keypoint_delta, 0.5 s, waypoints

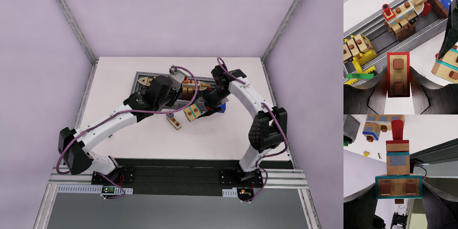R 105 761 436, -53 84 -9, 49 22 -85, 63. L -5 684 480, 46 48 74, 79 15 -59, 31. Camera 935, -1 88 48, 100 2 0

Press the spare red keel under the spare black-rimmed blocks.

R500500500520509466480491535 L543492461515496478572504449
